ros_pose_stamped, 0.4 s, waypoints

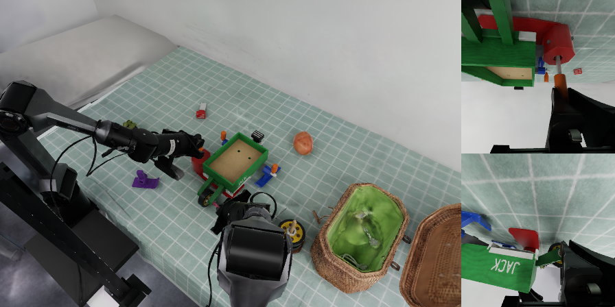R 245 -55 38, 16 61 -77, -98 5 -17, 9. L 337 111 135, 77 -2 -64, 2 100 0, 20. Camera -67 -331 826, 49 38 -79, 61 -79 -1
right_pose: {position: {x: 0.2452, y: -0.0551, z: 0.0383}, orientation: {x: -0.668, y: 0.664, z: 0.167, w: 0.291}}
right_gripper: {position: 0.0093}
left_pose: {position: {x: 0.3373, y: 0.1105, z: 0.1346}, orientation: {x: 0.010, y: 0.905, z: -0.007, w: 0.425}}
left_gripper: {position: 0.0197}

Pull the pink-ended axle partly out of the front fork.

right_pose: {position: {x: 0.2452, y: -0.0551, z: 0.0383}, orientation: {x: -0.668, y: 0.665, z: 0.167, w: 0.291}}
right_gripper: {position: 0.0004}
left_pose: {position: {x: 0.3372, y: 0.1106, z: 0.1312}, orientation: {x: 0.010, y: 0.905, z: -0.008, w: 0.426}}
left_gripper: {position: 0.0080}
